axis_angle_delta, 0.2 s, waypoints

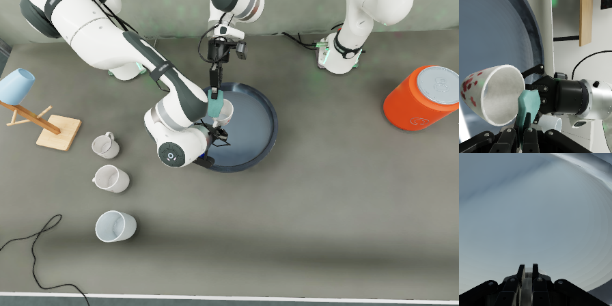R 409 -47 144, -58 23 -78, -38 -93 1, 13. L 339 -47 254, 84 -14 -53, 52 -7 85, 7. Camera 799 40 936, -34 -5 -94, 0 100 -5

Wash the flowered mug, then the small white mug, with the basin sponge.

right position: 0.0 0.0 0.1; rotation: 0.71 -0.25 -0.66 0.2; gripper: 0.0
left position: 0.4 0.8 -2.6; rotation: 0.36 -0.85 0.39 0.3; gripper: 0.0
